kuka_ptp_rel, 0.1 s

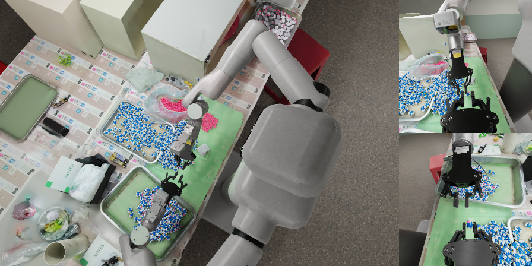R joints 82 35 -116 -106 67 10 18, 289 76 97, -11 77 -63, 99 6 -9, 17. L joints -81 77 122 -107 -57 -28 -46, 273 127 139, 0 -95 -30, -100 0 -1, 16. Camera 147 189 1106, 14 -26 -96, -88 -48 0

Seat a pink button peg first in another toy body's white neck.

R: PTP_REL {A1 1.34, A2 -3.05, A3 0.42, A4 0.47, A5 1.99, A6 5.59, A7 -2.06}
R: GRIP(11.0)
L: PTP_REL {A1 0.81, A2 1.34, A3 0.79, A4 0.10, A5 0.76, A6 -2.03, A7 -1.11}
L: GRIP(15.4)
